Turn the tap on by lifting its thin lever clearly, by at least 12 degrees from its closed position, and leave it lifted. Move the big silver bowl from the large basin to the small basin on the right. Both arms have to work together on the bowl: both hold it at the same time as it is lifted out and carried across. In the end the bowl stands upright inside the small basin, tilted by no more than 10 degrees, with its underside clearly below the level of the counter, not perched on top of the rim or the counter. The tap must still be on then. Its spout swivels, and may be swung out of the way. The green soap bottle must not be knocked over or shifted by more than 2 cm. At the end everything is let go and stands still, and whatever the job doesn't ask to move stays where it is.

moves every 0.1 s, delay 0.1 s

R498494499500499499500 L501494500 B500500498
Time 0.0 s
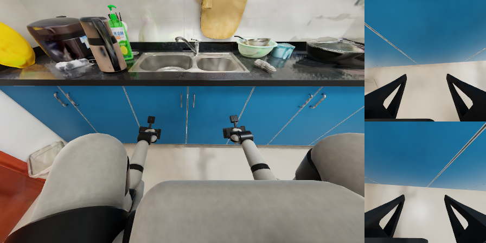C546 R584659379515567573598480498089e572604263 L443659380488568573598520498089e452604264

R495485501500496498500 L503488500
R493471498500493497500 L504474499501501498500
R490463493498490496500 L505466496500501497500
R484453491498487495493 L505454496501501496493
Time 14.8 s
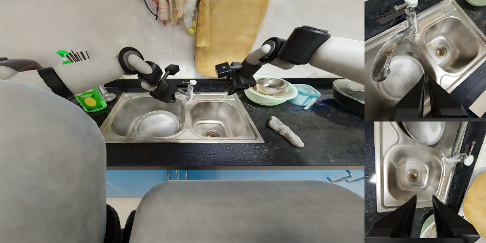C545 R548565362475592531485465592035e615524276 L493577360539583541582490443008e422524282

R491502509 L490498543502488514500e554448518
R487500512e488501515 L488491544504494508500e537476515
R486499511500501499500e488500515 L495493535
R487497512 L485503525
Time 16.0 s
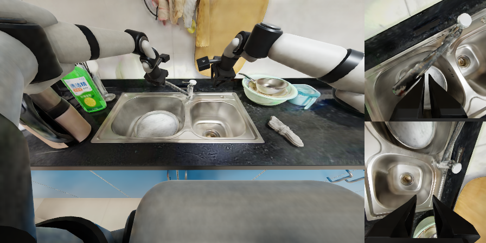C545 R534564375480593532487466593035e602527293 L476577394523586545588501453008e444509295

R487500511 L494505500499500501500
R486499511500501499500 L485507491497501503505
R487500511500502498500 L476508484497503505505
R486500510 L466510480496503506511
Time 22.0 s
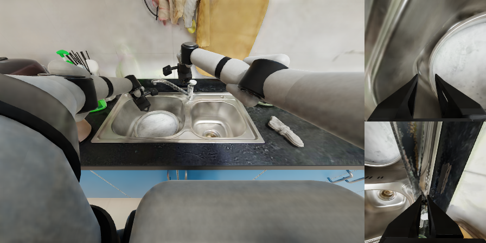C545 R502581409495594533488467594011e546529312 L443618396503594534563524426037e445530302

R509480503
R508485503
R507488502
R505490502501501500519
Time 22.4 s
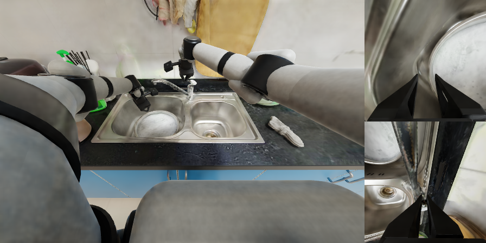C545 R504577410494594532488467594011e547527312 L443618396503594534563524426037e445530302

R505492502500501500519
R503495501500500500514
R502499499
hold
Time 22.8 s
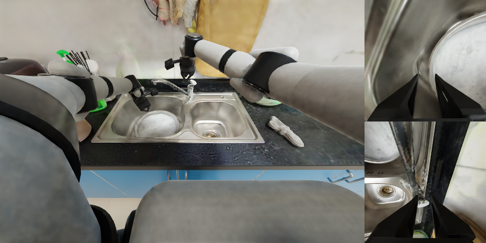C545 R505575411494594533489466593029e547526312 L443618396503594534563524426037e445530302

hold
R502500500
hold
hold
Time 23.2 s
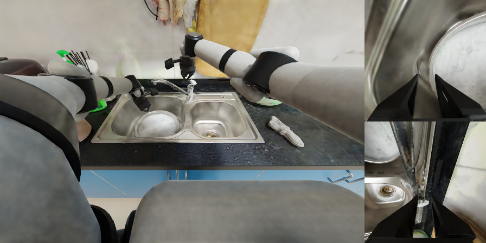C545 R505575410494594533489466593029e547526312 L443618396503594534563524426037e445530302

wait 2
R501495498
R501490496
R501481490499499500509
R502476484498498500509
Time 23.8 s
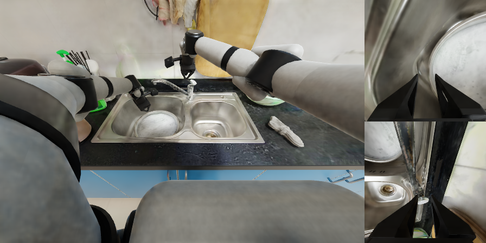C545 R505571408494594532488467594033e551525312 L443618396503594534563525426037e445530302

R502483474496494500507
R503494467493491500500
R505503477494494500500
R506506478493494500500
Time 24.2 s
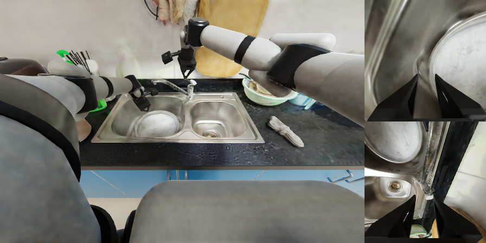C545 R504565398491596526478472594039e559522311 L443618396503594534563525426037e445530302

R502508469491490501500e521493494
R499508469492490501500e518492494
R501506472493491500500
R499506469492490500500
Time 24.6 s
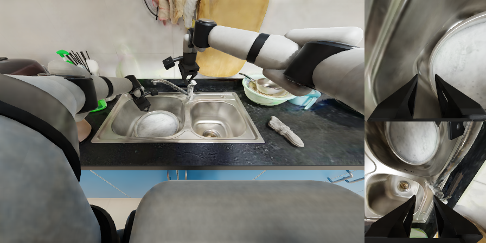C545 R504568387488598514468483593039e567520309 L443618396503594534563525426037e445530302

R499508471492491500500
R495515473492492500500
R492520472491493500500e500496497
R488523469490492499500e496495498
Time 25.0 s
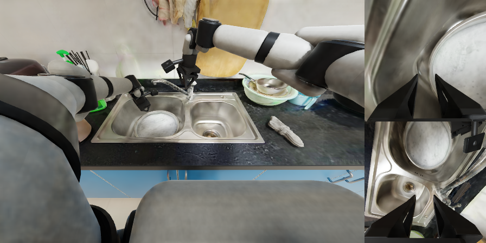C545 R502572374487599499455495589039e571519308 L443618396503594534563525426037e445530302

R487522473492494499500
R483517477493495500500
R479522472491493499500
R484519478493495499500e488500501
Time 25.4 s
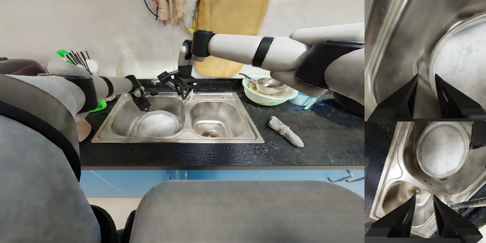C545 R498578365490599489448504586039e569519308 L443618396503594534563525426037e445530302

R486521478493496500500e488499501
R485520479493495499500
R481520475492494499500
R484517479494495500500
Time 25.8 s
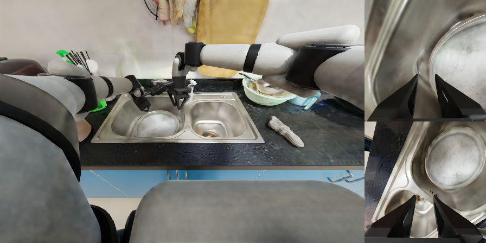C545 R492586356493597479443514581039e565520309 L443618396503594534563525426037e445530302

R487522480494496500500
R487527479493496499500e485507502
R483531476492495499500e481508502
R484532484495496500500
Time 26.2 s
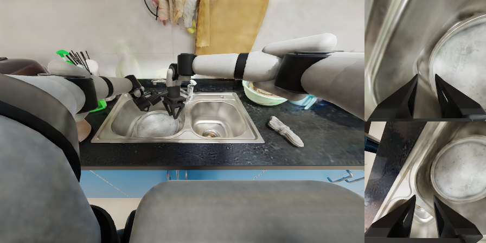C545 R489594349496595470440522577039e561523310 L443618396503594534563525426037e445530302

R485532493498498502500
R490533495
R493531496
R493526498e488511501
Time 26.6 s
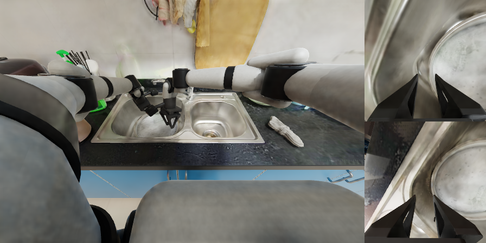C545 R485605346496594466439524575039e556528311 L443618396503594534563525426037e445530302

R493522499e488508500
R494518498
R493513498
R495513498
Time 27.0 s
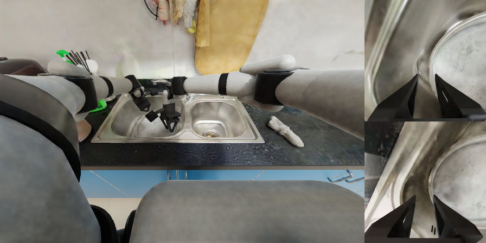C545 R484612346496594467438524575039e553531311 L443618396503594534563525426037e445530302

R496512498
R496512499
R496512499
R496512498
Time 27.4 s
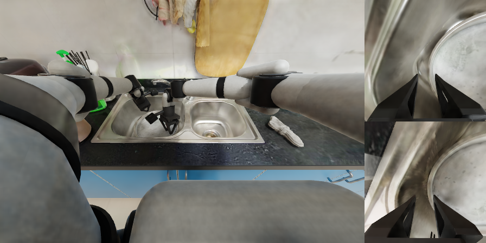C545 R483615346496594466439524575039e552533311 L443618396503594534563525426037e445530302

R497510498
R497506499
R498504500e495500499
R498504499
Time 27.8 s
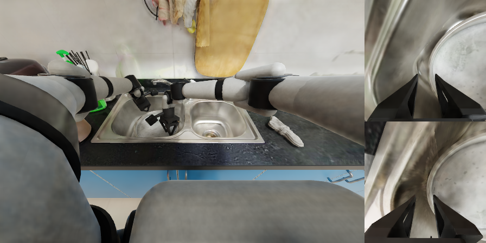C545 R483618346496594466438524575039e551534311 L443618396503594534563525426037e445530302

R498503498
R496500500
R497501500
R498501500
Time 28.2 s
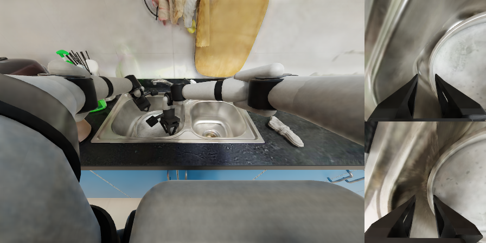C545 R483619345496594466438524575039e551534311 L443618396503594534563525426037e445530302

hold
hold
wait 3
R500504500 L500504500
R499507500 L499507500
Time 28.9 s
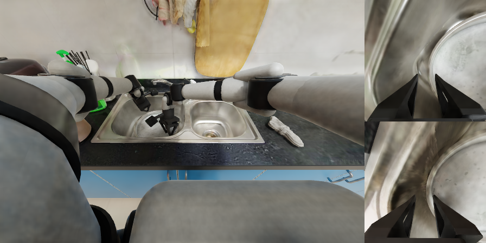C545 R483619345496594467438524575039e551535311 L443618396503594534563524426038e445530302

R499513499499499500495 L500514500
R499518498499499500495 L500519501
R500515497499500499495 L503514501
R500514498 L504512501
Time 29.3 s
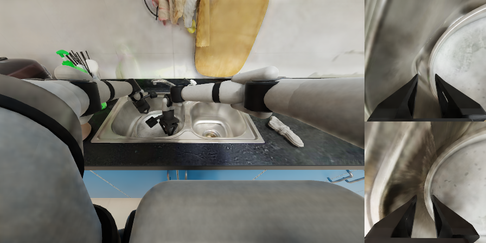C545 R482622346495594466438524575034e549536311 L441623395503594533563524426037e445533303

R500514499 L503510503
R501515498 L503511502
R501513498 L504511501
R501512499 L503509502
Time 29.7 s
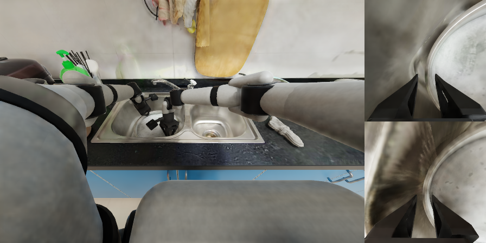C545 R482625346495594466438524575033e548539311 L442627395503594533563524426038e446535304

R501512498 L502508502
R501512498 L503508502
R502511499 L503507502
R501510499 L503506502
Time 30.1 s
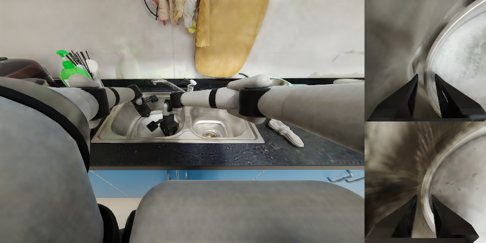C545 R482628346495594466438524575033e547540311 L441630395503594533563524426037e447537304

R501507499501499500495 L503504502501501500495
R501505498500499500495 L503502501501501500495
R502504498500499499490 L502501502501501500490
R502504498500499499490 L502500502500501500490
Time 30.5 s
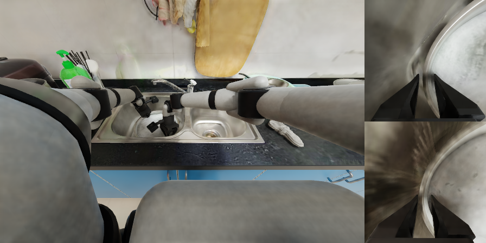C545 R481629346495594466438523575026e547541311 L442631396503594533563524426031e448538304

R503504499500500499490 L502501501500501500490
R503504499500500499490 L502501500500500500490
R502504498500499499491 L502501501500500500490
R502504499500500499495 L501500501500500500490
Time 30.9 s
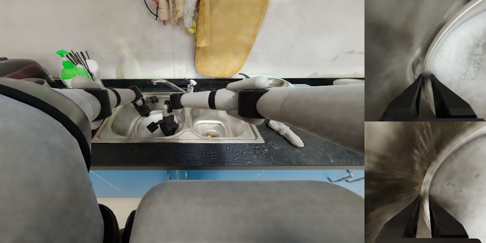C545 R481629346495594466438523575018e547541311 L442631396503594533562524426021e448538305

R502504499500500500495 L502501501500500500495
R501503499500500500495 L501501500500500500495
R502504499499500499505 L502501500500500500495
R502504499 L500500500500500500505
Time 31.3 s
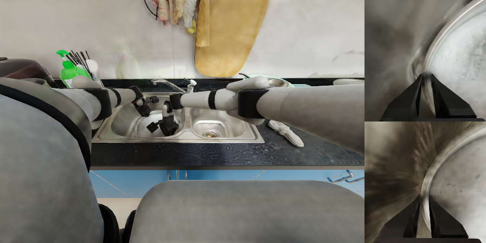C545 R481629346495594467437523574018e547541311 L442631396503594533562524426021e448538305

R502504499
R502504499
R501503499
R501503499
R501503499
R501503499
R501501499 L499499500
R500499499 L498496500
R497490499500499500500 L495489499
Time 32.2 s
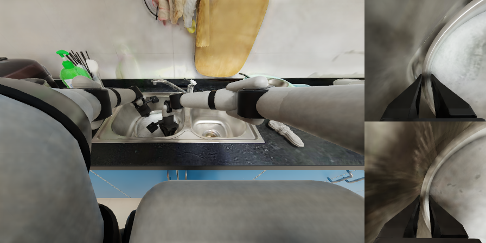C545 R481629346496594466437524574018e546541311 L442631396503594533562524426021e448538304

R494481501 L491481498500498500500
R491471505500497500500 L481470497500495500500
R490463509500495500500 L474462497501493500500
R489457509501494501500 L470456496501492501500
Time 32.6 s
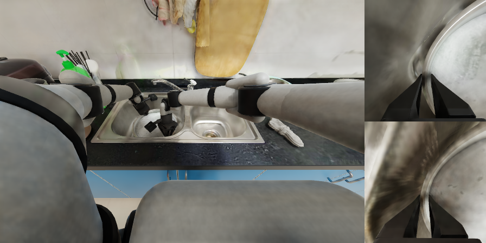C545 R480622345499594465433526570018e546537311 L439623394503594533566523428020e444532302

R490455508501494501500 L471454494501491501500
R494452504501495501500 L478452492501493501500
R497450500500497501500 L484450492501495501500
R503448495 L494448490
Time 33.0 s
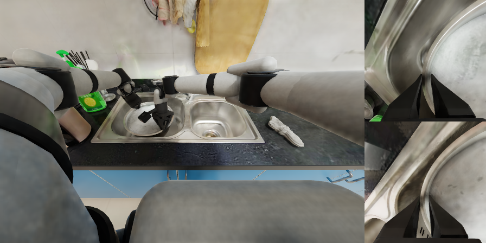C545 R477608345502594465427525564018e545530310 L432608391500595532571523434019e439523297

R507447492e514460492 L500447489
R513449489e518458489 L506449486e487473477
R515450488 L509450484e488475476
R520459488 L513460483501500500505
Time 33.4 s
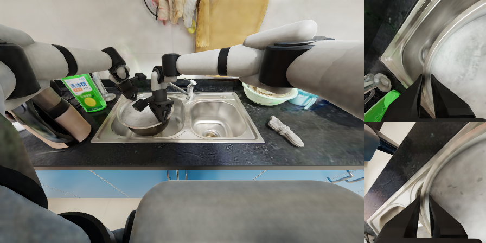C545 R480587339501593464427525563018e552515307 L436588385499594533572523434019e435511289

R523465489 L517466485
R527476494502503500500 L523477491501501501500
R530483498502504500500e523477484 L527484497
R533491500501505500500e522481484 L530493500501502501500
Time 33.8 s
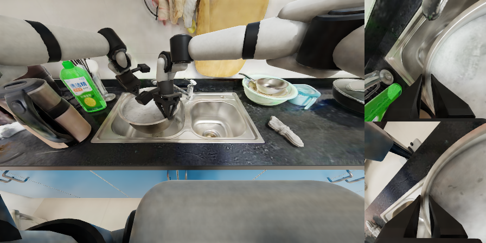C545 R488579334501594465427525563017e561507303 L444579380500595533571523434019e435506285

R535493503501505500500 L533496503
R534494504501505501500 L533495504501502501500
R535495503501505501500 L533496504501503501500
R535496503501504500500 L534497503501503501500
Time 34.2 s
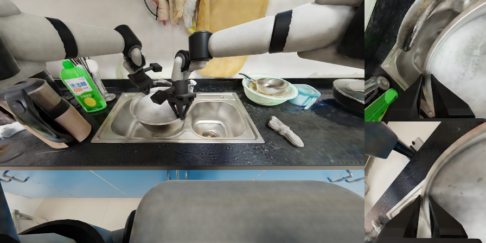C545 R502578333500594465430525567017e571502298 L460579380502595532568522431019e438506289

R535495503501504500500 L534497504
R535495503501505500500 L535498503501502501500e509508513
R535496502501505500500e519489481 L535499503501503501500e509510514
R534496502501504500500e517490481 L534501503
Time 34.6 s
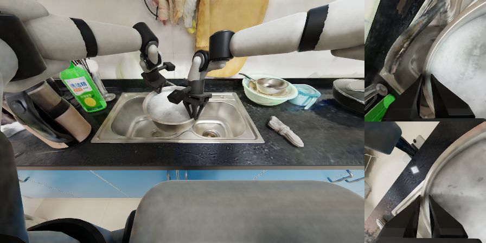C545 R515578333499594465432525569018e580500293 L474578381503594533566523428019e443507294

R533495501502504500500 L533501503500502501500
R533494503502504500500 L535500504
R533494505501504501500 L534500506500502500500
R533495507502504500500 L533500509501502500500
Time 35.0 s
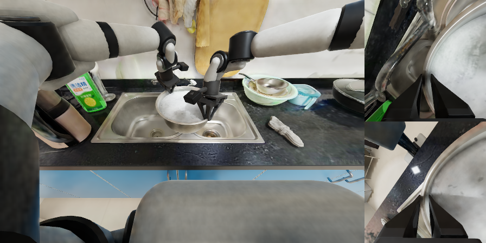C545 R527578332497593465435525572018e586498287 L488577383504594533563523426019e450510299

R533496508502504500500 L534500509500503500500
R533496509501504500500 L534500510500503501500
R533495510501504500500 L534500510
R534496511501504499500 L534500510500502501500
